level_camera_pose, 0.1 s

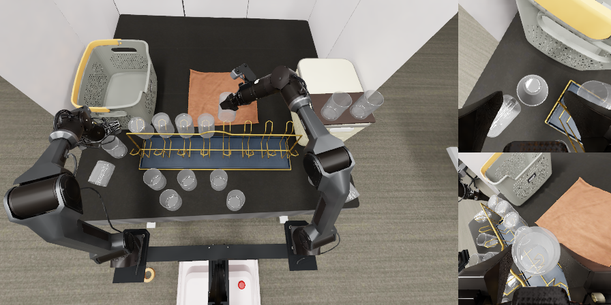R 28 595 461, -66 73 20, 59 33 74, 67. L -444 711 366, -17 94 28, 85 -1 52, 97. Camera 850, 4 92 40, 100 -4 0
R507649365434573520559533574067 L389678341483594528585499552097

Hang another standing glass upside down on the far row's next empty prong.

R506651366436574520556526579056 L388678341482594529585500552098
